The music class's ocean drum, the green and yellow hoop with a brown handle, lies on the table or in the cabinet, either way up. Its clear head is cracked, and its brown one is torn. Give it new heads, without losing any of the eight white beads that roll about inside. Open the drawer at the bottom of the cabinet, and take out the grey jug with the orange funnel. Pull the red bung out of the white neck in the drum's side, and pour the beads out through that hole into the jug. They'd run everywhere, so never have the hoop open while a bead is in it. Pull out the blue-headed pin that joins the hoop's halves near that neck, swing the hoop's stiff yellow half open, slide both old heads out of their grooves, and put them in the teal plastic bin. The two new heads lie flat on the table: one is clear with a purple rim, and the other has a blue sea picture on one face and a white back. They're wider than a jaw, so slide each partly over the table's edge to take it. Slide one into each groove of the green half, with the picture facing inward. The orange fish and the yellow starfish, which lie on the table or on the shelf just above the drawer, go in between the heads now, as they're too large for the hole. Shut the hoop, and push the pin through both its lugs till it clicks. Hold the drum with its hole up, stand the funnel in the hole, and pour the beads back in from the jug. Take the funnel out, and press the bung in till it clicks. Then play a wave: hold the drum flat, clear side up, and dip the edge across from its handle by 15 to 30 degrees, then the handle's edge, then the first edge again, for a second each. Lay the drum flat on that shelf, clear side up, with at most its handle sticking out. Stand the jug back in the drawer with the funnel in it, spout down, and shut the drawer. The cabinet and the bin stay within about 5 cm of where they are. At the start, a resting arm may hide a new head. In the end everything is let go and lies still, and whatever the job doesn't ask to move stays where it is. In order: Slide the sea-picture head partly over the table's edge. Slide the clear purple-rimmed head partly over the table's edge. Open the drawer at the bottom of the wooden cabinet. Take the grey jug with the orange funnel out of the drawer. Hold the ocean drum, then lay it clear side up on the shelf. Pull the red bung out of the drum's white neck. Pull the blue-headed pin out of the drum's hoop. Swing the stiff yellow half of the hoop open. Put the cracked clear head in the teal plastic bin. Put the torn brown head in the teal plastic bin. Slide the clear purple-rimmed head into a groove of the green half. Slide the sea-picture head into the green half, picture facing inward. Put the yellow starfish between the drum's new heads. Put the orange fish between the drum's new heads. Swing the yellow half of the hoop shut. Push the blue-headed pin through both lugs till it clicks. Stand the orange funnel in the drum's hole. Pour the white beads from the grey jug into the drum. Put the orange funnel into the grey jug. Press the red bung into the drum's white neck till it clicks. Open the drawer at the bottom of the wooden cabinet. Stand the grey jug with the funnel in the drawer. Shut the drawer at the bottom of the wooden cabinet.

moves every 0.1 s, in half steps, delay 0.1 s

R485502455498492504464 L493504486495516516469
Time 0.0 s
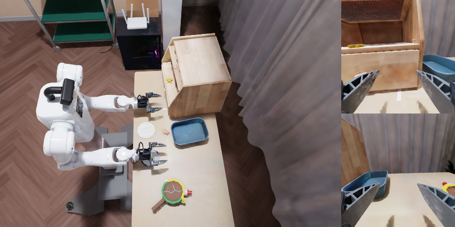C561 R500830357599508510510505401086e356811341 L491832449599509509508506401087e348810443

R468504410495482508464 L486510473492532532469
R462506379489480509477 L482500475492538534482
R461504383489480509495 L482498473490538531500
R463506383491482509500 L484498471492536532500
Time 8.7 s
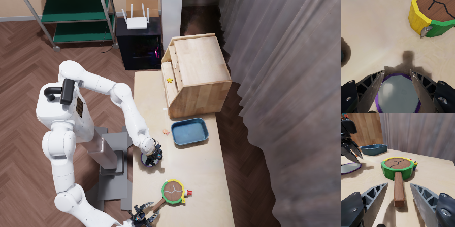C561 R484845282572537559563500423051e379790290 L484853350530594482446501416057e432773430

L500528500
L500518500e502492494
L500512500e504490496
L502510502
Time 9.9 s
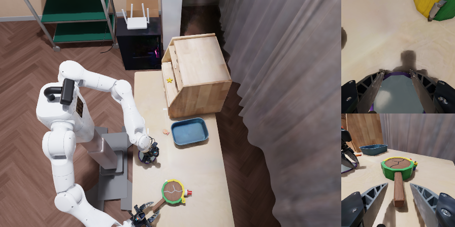C561 R484845282572537559563500423051e379790290 L478858357530594482446501416057e432776439

L464504538
L464504536
L462504536
L462504538
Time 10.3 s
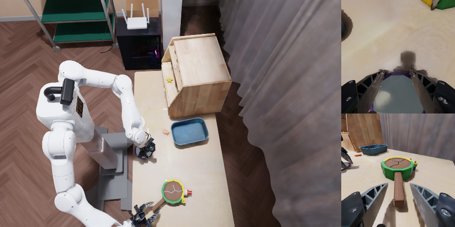C561 R484845282572537559563500423051e379790290 L471858366530594482446501416057e431776450

L462504538
L462504536
L460506535
L460506537
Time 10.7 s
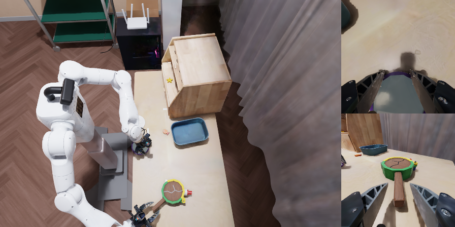C561 R484845282572537559563500423051e379790290 L465858373530593482446501416057e429776459

L461504540
L461504540e477512543
L472504526e482512529
L481502513
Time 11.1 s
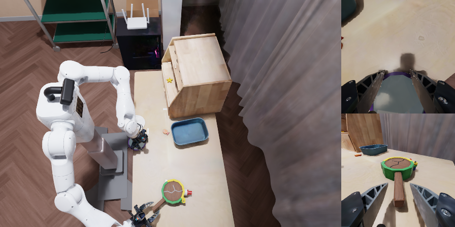C561 R484845282572537559563500423051e379790290 L459858380531593482446501416057e426777466

L494490502
L502478496
L516464535501504490500
L523460578501510482500
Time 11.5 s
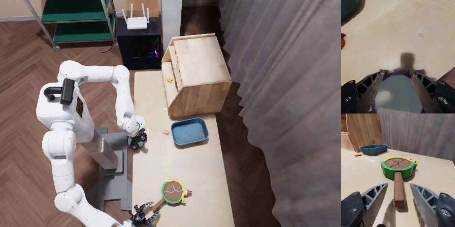C561 R484845282572537559563500423051e379790290 L460854383532593482445503416057e424775471

L520464599503512480500
L516462595503512480500
L514464595503512480500e444468587
L516466597505512478500e437468582
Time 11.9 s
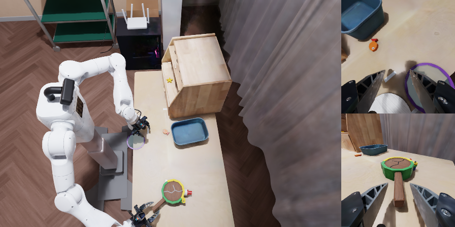C561 R484845282572537559563500423051e379790290 L465847405545588482440514422057e417767488

L516470597510512473500
L516472599514512469500
L512480599520510465500
L514484601523508459500
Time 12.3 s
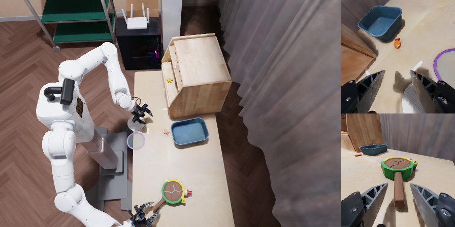C561 R484845282572537559563500423051e379790290 L470840426564576486440538430057e404761502

L510490601525508457500
L509492605529508458500
L511496605533506458500e447502521
L517500609535502458500e457510513
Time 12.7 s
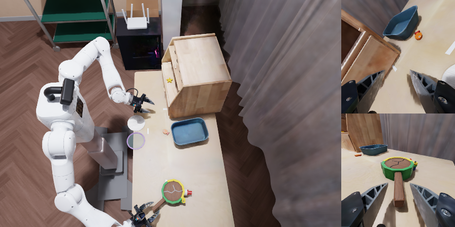C561 R484845282572537559563500423051e379790290 L474837447585552495454569445057e393758508

L521502610537500460500
L525502610540498465500
L525504608544496467500
L525504606544496465500
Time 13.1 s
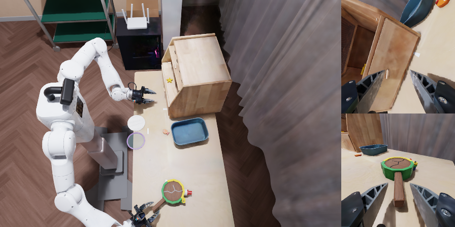C561 R484845282572537559563500423051e379790290 L479836470596526507478592468057e389760509

L514506563527498480500
L503508520508500497500
L500500496
hold
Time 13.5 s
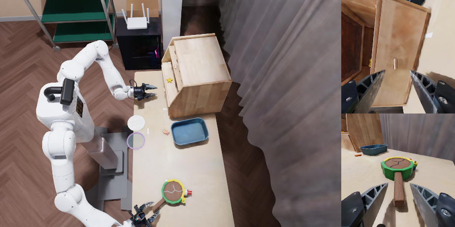C561 R484845282572537559563500423051e379790290 L481837478598516511486597480057e390762508

hold
hold
L506500498500500500467
L512500499500500500467
L514498501500500500480
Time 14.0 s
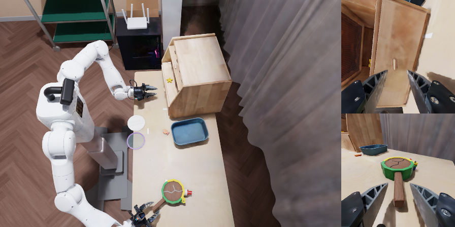C561 R484845282572537559563500423051e379790290 L482837477598517510486597480028e390763507

L516498503
L516498501
L514498501
L514498501
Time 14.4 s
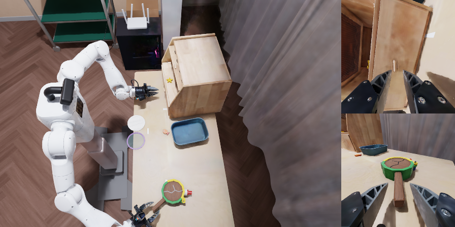C561 R484845282572537559563500423051e379790290 L484837478598517510486597480025e392763507

L516498501
L516498501
L516498501
L516498501
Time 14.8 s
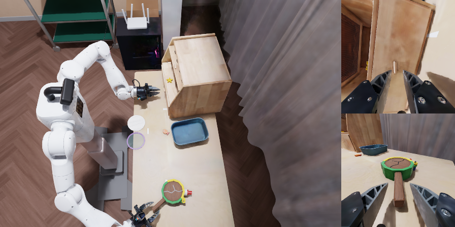C561 R484845282572537559563500423051e379790290 L487837478598517510486597480025e393763506

L514498501
L514498501
L516498501
L516498503
